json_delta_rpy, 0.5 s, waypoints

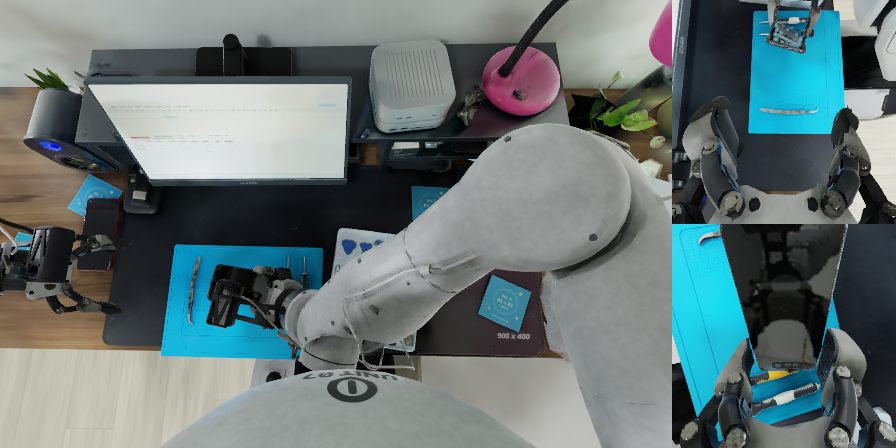R 220 166 71, 26 62 -74, 96 -23 14, 66. L 230 357 195, 0 -79 -62, -100 0 0, 89. Camera 185 9 757, 23 2 -97, 1 -100 -2

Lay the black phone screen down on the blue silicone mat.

{"right": {"position": {"x": -3.7, "y": 11.3, "z": -10.7}, "rotation": {"roll": -20.8, "pitch": 4.6, "yaw": 1.2}, "grip": 0.21}, "left": {"position": {"x": 0.7, "y": -0.3, "z": 1.3}, "rotation": {"roll": -0.1, "pitch": -0.2, "yaw": 0.2}, "grip": 0.75}}
